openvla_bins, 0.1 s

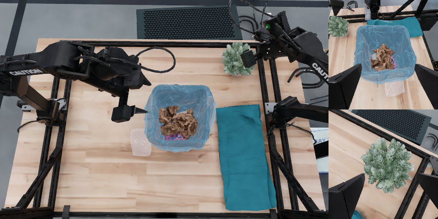R 339 -216 953, -24 -13 96, 88 -46 16, 79. L -54 -34 708, 67 30 68, -9 94 -32, 79. Camera 1019, 1 -32 -95

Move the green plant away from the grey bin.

done
